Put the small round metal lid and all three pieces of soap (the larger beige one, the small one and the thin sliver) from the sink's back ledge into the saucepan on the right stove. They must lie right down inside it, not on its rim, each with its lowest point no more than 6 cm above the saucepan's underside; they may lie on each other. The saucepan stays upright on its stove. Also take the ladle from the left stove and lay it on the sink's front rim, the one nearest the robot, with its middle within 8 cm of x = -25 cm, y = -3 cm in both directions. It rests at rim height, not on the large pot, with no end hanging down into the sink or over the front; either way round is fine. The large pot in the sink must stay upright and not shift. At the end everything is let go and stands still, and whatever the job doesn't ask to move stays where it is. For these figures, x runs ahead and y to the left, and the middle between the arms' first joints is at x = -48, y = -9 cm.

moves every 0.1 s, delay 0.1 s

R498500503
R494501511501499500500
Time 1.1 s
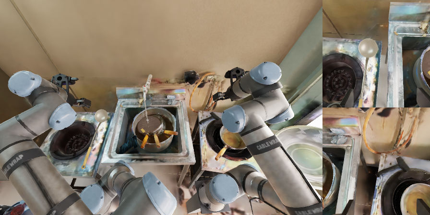C549 R583635380498589546600499505087 L396632367494588548600502508088

R486503524502498500500
R476505541503496501500
R464509557505494501500
R453513572506493501500
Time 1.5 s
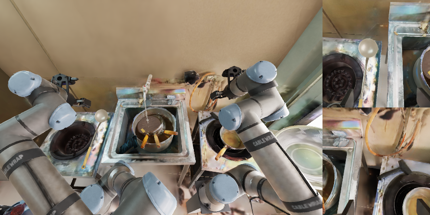C549 R580635385498588547600499507087 L396632367494588548600502508088

R442518585507491502500
R431525594508490502500
R421533601509489502500
R437528578507491502500
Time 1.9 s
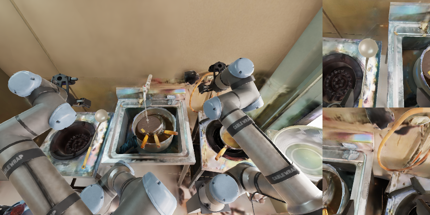C549 R564640407492585552599500514087 L396632367494588548600502508088

R430535579508490502500
R424544580509490502500
R412555584510488503500
R429546566508491502500
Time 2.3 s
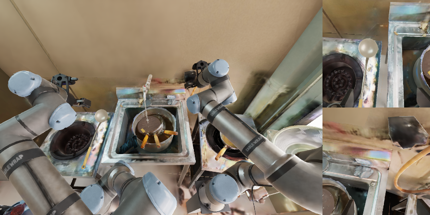C549 R549648424487582556598501522087 L396632367494588548600502508088

R423554565508490502500
R418562561509489503500
R410574561510488503500
R428560546508490503500
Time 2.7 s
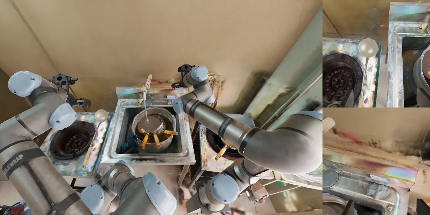C549 R526663442479576561595501531087 L396632367494588548600502508088

R426567541508490503500
R426571535509490503500
R423579531509489503500
R423584525510489503500
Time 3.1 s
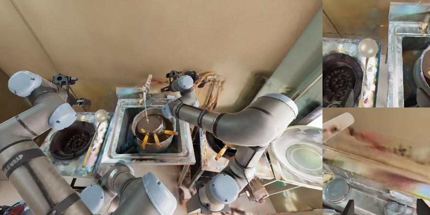C549 R510678450473572564592501538087 L396632367494588548600502508088

R427584518509489503500
R435581511509490503500
R444573505508491503500
R454563501506493503500
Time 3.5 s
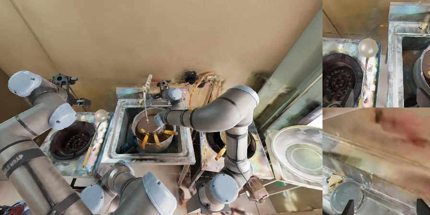C549 R491700455464566566588500547087 L396632367494588548600502508088

R464551498505494502500
R474537498504496502500
R483524498502497501500
R490514499
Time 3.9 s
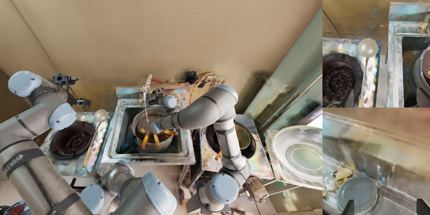C549 R483711454460562567586500551087 L396632367494588548600502508088

R495507500
R497503500
R498502500
hold
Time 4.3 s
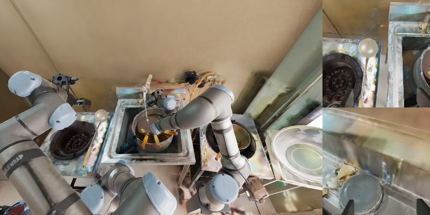C549 R482713454459562567585500552087 L396632367494588548600502508088

hold
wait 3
R495502500
R490505499
R485507499
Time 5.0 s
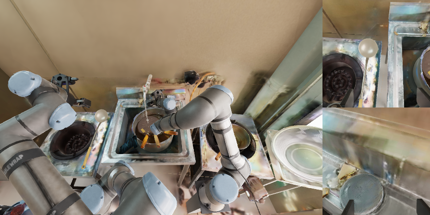C549 R481714454459562567585500552087 L396632367494588548600502508088

R482509499500501500500
R480510499
R479511499
R480511499
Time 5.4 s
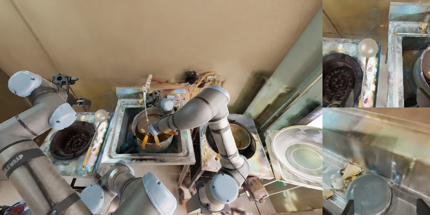C549 R477715454459562567585500552087 L396632367494588548600502508088

R480511501500502500500
R480511503
R482511504
R485510506
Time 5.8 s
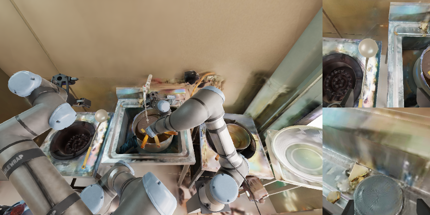C549 R471718454460562568586500551087 L396632367494588548600502508088

R488510508
R491508509
R492507511
R494505511
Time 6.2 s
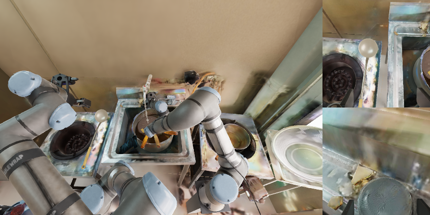C549 R469720455460562568586500551087 L396632367494588548600502508088

R494503511
R496502509
R498501506
R500501504500500500460
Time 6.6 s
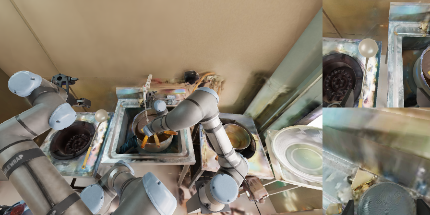C549 R467721458460562568586500550087 L396632367494588548600502508088

R501501502500500500460
R501501501500500500460
hold
R501501500500500500460
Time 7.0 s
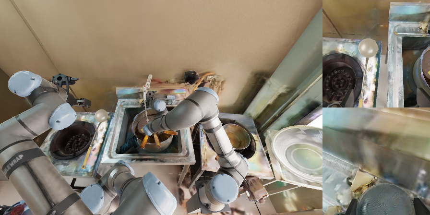C549 R466721458460562568586500551081 L396632367494588548600502508088

R501501500500500500460
R501501500500500500460
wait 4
R505497498
R509493497
R513489496
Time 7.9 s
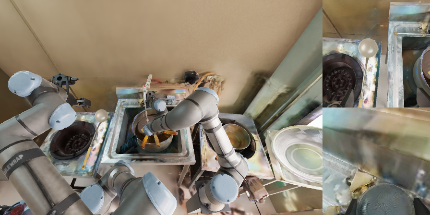C549 R467721458460561568586500551080 L396632367494588548600502508088

R515485496
R516481496
R516479496
R516480496
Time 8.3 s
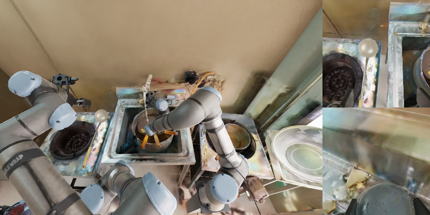C549 R471719457460562568586500551080 L396632367494588548600502508088

R514481492
R512482489
R511483486
R510483484
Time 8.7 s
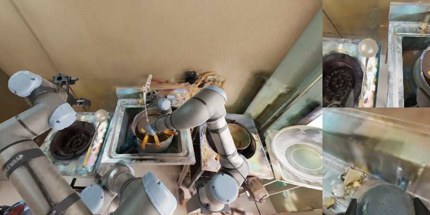C549 R475715455460562568586500551080 L396632367494588548600502508088

R510483483
R509482482
R508483482
R508483482
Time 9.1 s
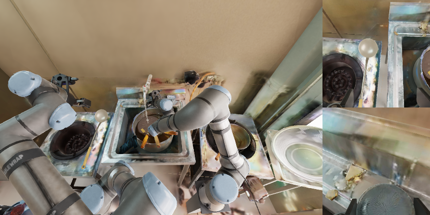C549 R477713452460562567586500551080 L396632367494588548600502508088

R508483482
R508483482
R509483481
R509483481
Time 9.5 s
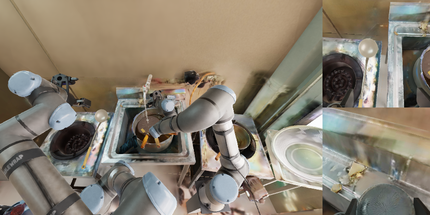C549 R480710447460562568586500551080 L396632367494588548600502508088

R509483481
R508483482
R506486487
R503489491
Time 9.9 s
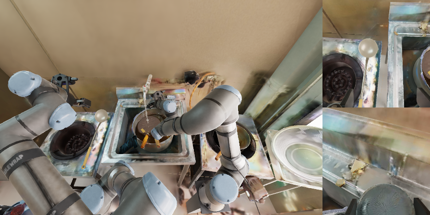C549 R483706442460562568586500551080 L396632367494588548600502508088

R501492495
R500494498
R499495499
R499496500
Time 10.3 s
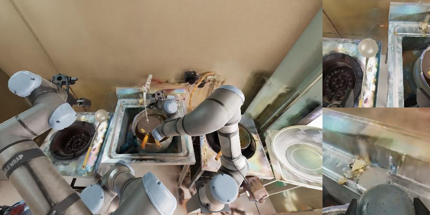C549 R483705441460562568586500551080 L396632367494588548600502508088

R499496500
R499497500
R499498500
hold
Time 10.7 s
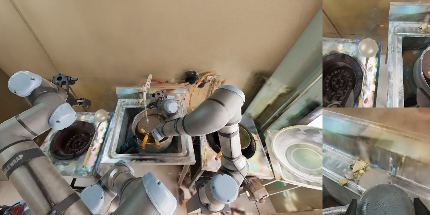C549 R483704441460562568586500551080 L396632367494588548600502508088

hold
R512500502499503500490
R547500507496510500490
R600500509492521500490
R662501505487534500490
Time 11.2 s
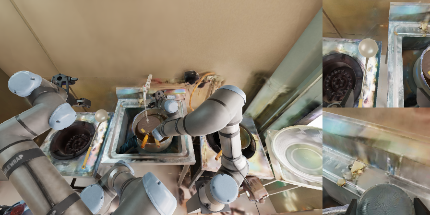C549 R489704442463563569588501547080 L396632367494588548600502508088

R644501502489530500490
R611502499492523500490
R642504485490530500490
R610504485492524500490
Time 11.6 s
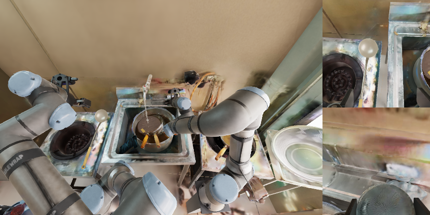C549 R519704444479568570597504526080 L396632367494588548600502508088

R664506463488537501490
R632505466490530501490
R601505471493523501490
R635508446490533502490
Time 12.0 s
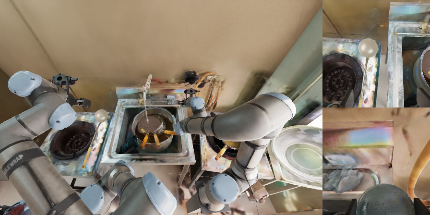C549 R552704440496574567600505501080 L396632367494588548600502508088

R606507455492526501490
R650512419489539502490
R618510432491531502490
R588508445494524501490
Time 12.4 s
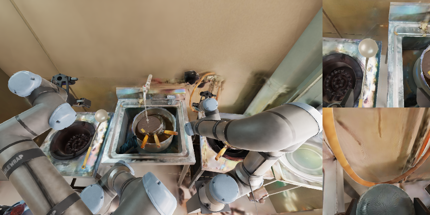C549 R581706429511579561597506476080 L396632367494588548600502508088

R607512418492532502490
R581510434494525501490
R605515401492534502490
R580513420493527501490
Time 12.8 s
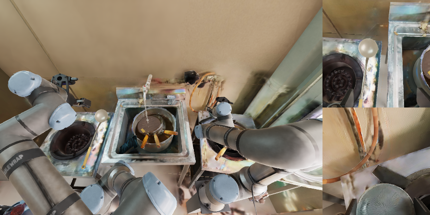C549 R609708411525583551587504451080 L396632367494588548600502508088

R587516401493532501490
R579516398493531501490
R560513418494525501490
R546511432495520501490
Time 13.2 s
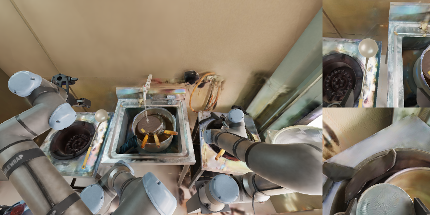C549 R630712388535585538571502430080 L396632367494588548600502508088

R528508456497513501490
R516505473498507501490
R509503485499504500490
R504502492
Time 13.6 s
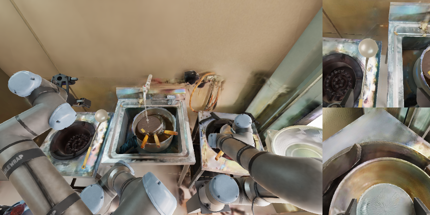C549 R636713379538586532564500423080 L396632367494588548600502508088

R502502496
R501502498
R501501499
hold
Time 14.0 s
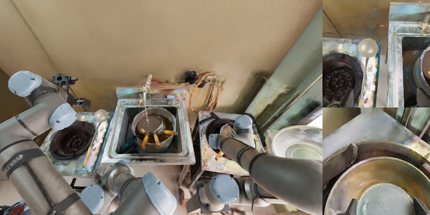C549 R637714378539586532563500423080 L396632367494588548600502508088

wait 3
R500505502
R501517504
R503534507
R504550507
R505560505
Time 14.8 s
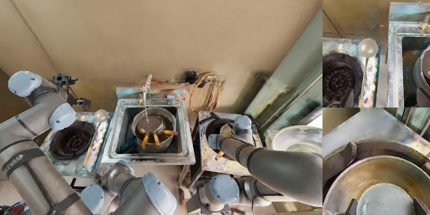C549 R637719379539587531563500422080 L396632367494588548600502508088

R504561501
R503551498
R502535497
R501521498
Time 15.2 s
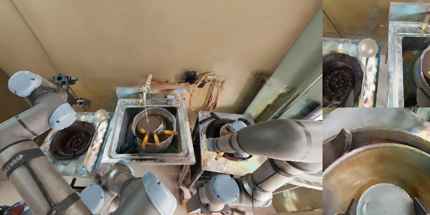C549 R638731379539587531563500423080 L396632367494588548600502508088

R501511499
R500505500
R500502500
hold
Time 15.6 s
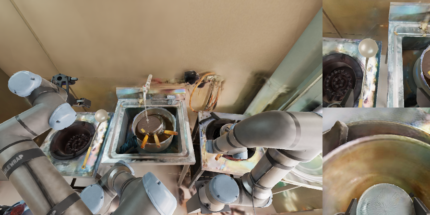C549 R639735379539587531563500423080 L396632367494588548600502508088

R500500500500500500514
R500500500500500500507
R500499500500500500507
R500498500500500500507
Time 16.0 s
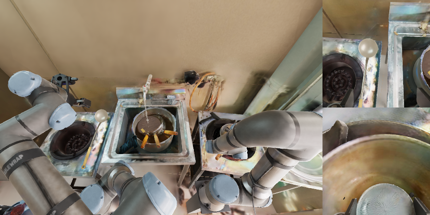C549 R639735379539587532563500423080 L396632367494588548600502508088

R499492500
R499487499500500500494
R499481499500500500494
R499478500500500500494
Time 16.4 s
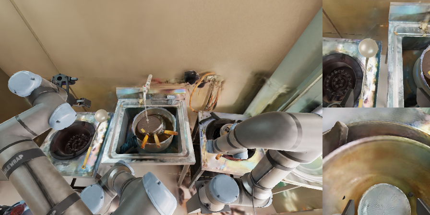C549 R638734379539587531563500423087 L396632367494588548600502508088

R498476500
R498475500
R498478500
R497478499500500500460
